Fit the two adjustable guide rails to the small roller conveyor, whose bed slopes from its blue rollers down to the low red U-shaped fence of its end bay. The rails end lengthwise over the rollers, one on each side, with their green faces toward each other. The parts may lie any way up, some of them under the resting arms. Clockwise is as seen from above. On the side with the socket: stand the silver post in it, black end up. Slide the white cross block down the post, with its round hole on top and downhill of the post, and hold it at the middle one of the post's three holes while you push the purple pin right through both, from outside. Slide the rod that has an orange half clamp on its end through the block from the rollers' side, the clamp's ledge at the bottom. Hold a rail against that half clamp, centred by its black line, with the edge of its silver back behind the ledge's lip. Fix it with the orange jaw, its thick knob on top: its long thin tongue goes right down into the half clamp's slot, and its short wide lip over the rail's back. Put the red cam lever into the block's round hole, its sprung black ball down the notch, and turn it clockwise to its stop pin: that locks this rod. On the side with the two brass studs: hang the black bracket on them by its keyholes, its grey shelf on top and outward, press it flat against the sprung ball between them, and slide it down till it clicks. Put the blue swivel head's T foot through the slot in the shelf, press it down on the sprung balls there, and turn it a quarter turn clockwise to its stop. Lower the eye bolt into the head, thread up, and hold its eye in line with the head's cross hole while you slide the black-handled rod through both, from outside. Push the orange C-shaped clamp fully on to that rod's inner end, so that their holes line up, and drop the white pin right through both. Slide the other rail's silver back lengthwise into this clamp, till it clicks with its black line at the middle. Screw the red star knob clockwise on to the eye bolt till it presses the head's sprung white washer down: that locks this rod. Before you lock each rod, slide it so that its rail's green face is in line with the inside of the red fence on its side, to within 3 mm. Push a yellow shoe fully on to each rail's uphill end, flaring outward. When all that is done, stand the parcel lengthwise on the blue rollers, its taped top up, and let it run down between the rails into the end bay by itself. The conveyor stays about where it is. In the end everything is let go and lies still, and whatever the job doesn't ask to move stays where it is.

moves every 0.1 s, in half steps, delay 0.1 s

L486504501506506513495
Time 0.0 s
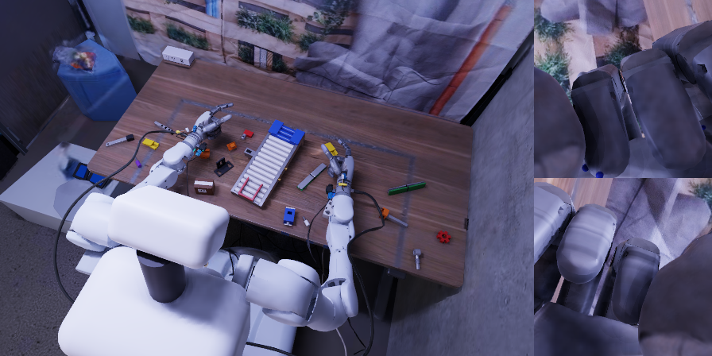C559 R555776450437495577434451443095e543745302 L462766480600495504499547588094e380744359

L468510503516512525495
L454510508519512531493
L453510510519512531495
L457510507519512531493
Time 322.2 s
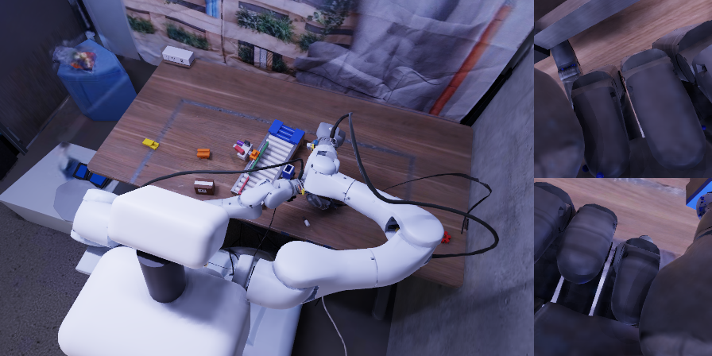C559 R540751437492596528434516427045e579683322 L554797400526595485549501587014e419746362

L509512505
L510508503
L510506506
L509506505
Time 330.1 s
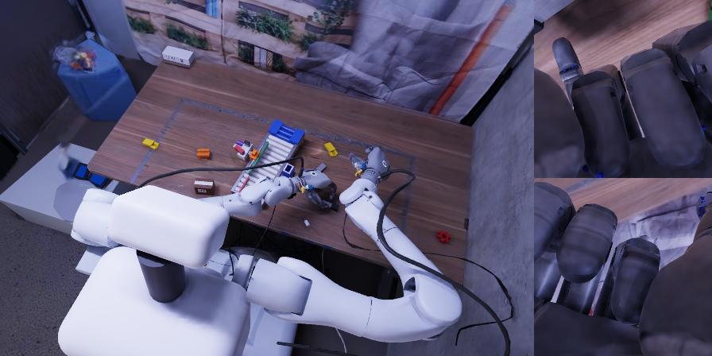C559 R575748421477576561406497467045e580689285 L554796403527595486550499586024e420745363

R542528455496510500500
R541530452494510499500
R543532449494510499500e487522458
R544534447494512499500e482542451
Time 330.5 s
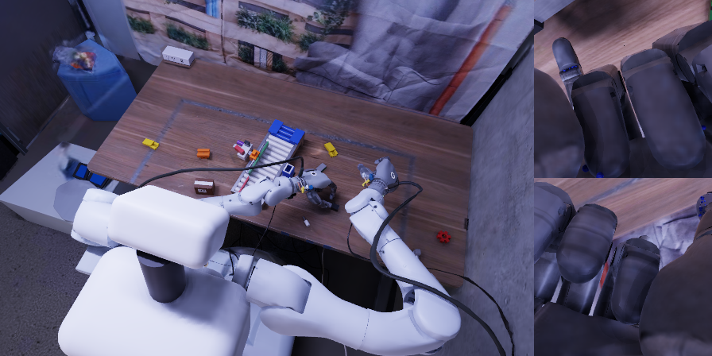C559 R582753414480577560404497473045e578690280 L554796403527595486550499586024e420745363

R534528457495510501500
R531526458495508501500
R538526453496510500500e478542458
R544536442493512501500e476548454
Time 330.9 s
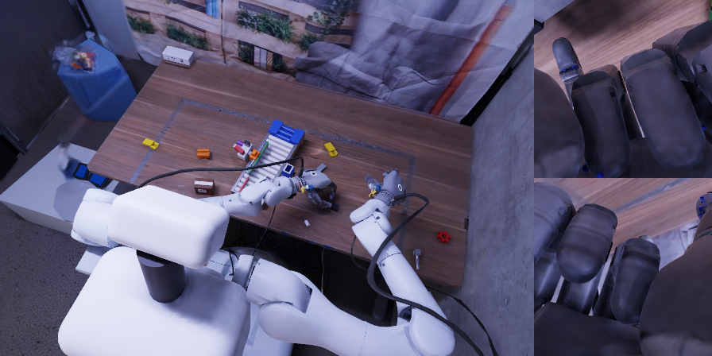C559 R590759404485580558402497479045e575697271 L554796403527595486550499586024e420745363

R539538444495510501500
R540534447496510500500
R539538444493510501500
R539538444491510500500
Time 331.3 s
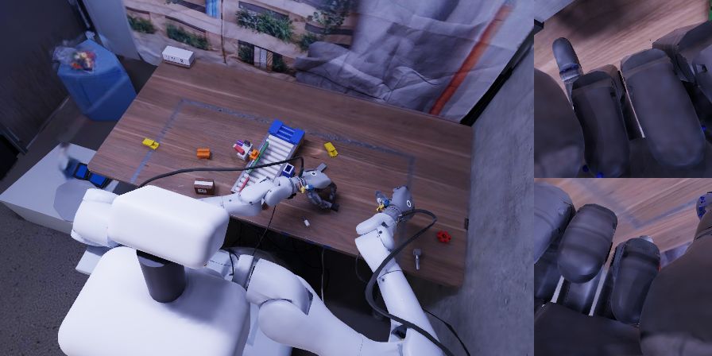C559 R597765395489582556401496485045e571702264 L554796403527595486550499586024e420745363

R540536442492510498500e479522468
R540538442494510499500e478522467
R536540440493512501500
R538538441494510499500
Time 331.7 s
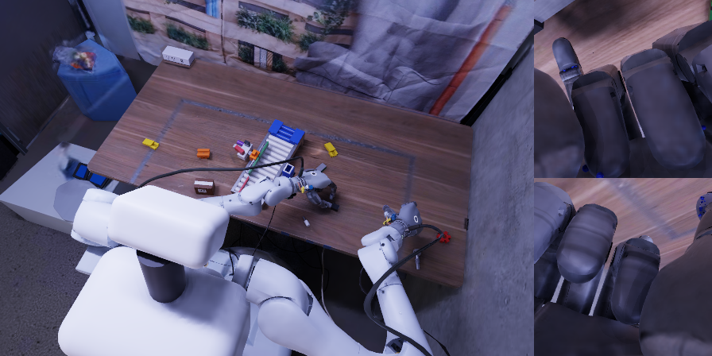C559 R605773383493585552400497493045e567705257 L554796403527595486550499586024e420745363

R537536443494510499500
R536540440492510498500
R535540442492508498500
R537538443492508498500
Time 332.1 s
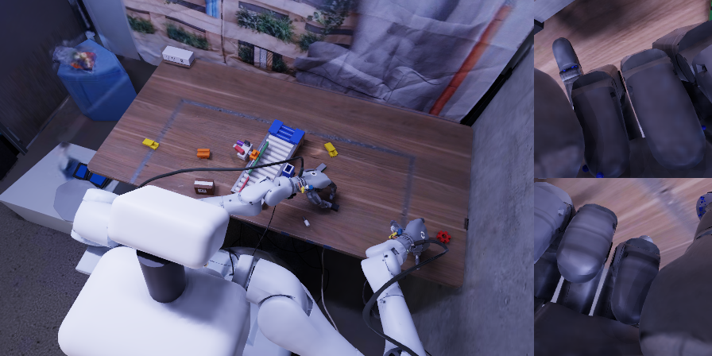C559 R612780372498588548400498499045e565706253 L554796403527595486550499586024e420745363

R536540440492510498500
R533536445494510499500
R527532453496508500500
R522526462496506500500
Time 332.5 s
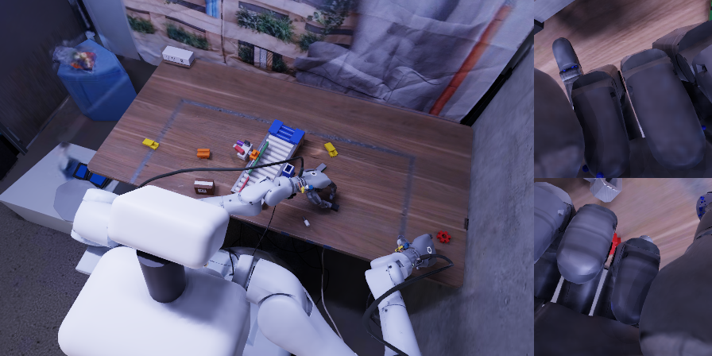C559 R619787361502590544400499505045e563706250 L554796403527595486550499586024e420745363

R518520469496504500500
R516516477
R514514480498504499500
R512512484
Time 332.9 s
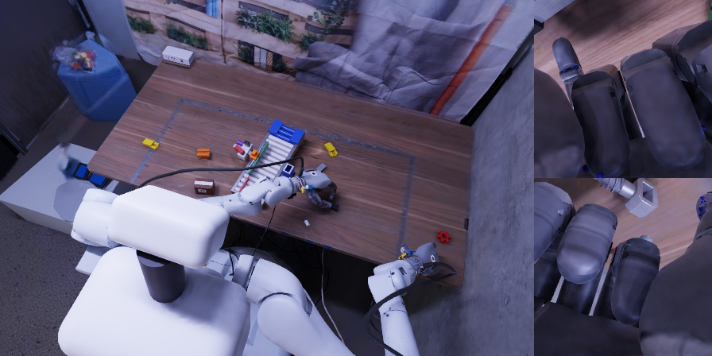C559 R622791356503591542400500508045e562706249 L554796403527595486550499586024e420745363

R508510486497502501500
R509508489
R510506487498502499500
R510506487
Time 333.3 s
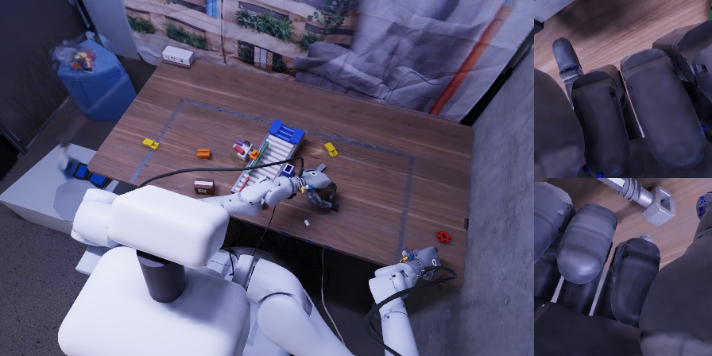C559 R623793353503591540400500509045e562706248 L554796403527595486550499586024e420745363

R508506491
R504506493
R502502497
hold
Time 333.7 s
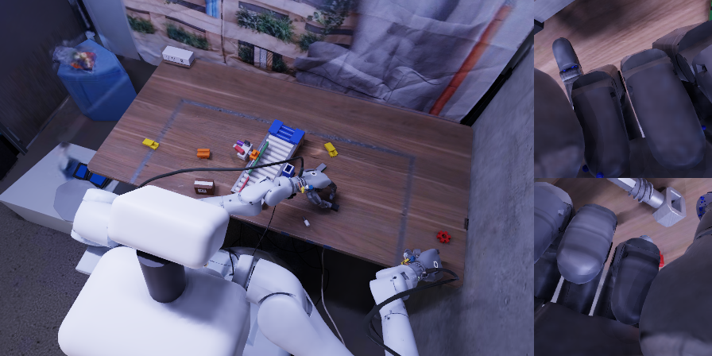C559 R624794352504592540400500510045e562706248 L554796403527595486550499586024e420745363

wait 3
R510512499500498500488
R519524499502492501488
R515530502500494500489
R508532502498498499495
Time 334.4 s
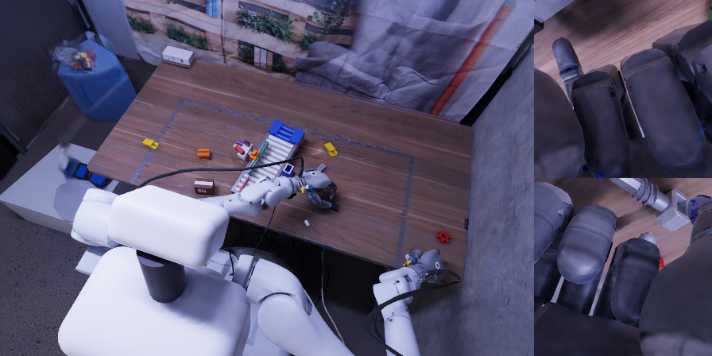C559 R627796352503591541400500507033e562706249 L554796403527595486550499586024e420745363

R500526509
R500518512
R501512510
R501508507
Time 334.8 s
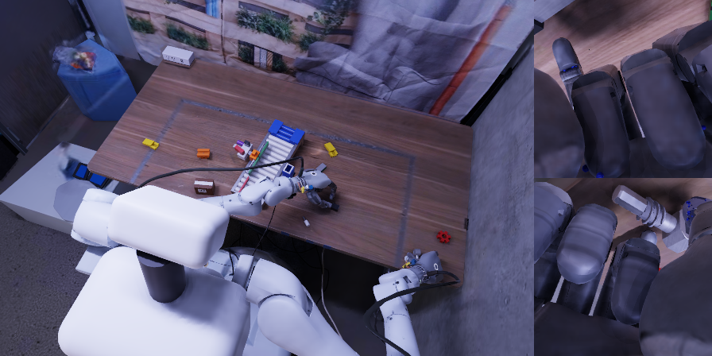C559 R627801353502592540400500506029e563708251 L554796403527595486550499586024e420745363

R500504504
hold
R501498503500500500473
R501498503500500500473
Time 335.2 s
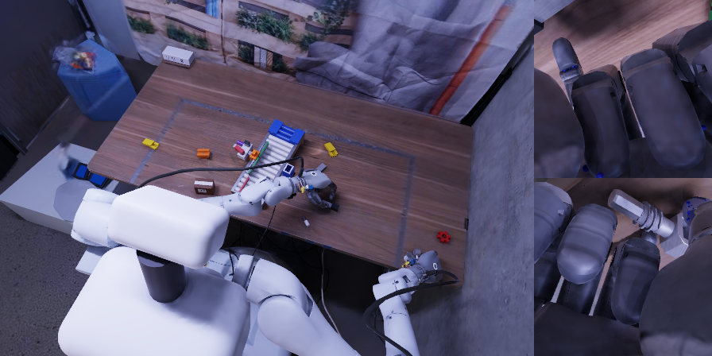C559 R627802353502591540400500506021e563708252 L554796403527595486550499586024e420745363

R501498503500500500490
R501498503500500500490
R501498503500500500490
R501496503
R500494500
R499488502
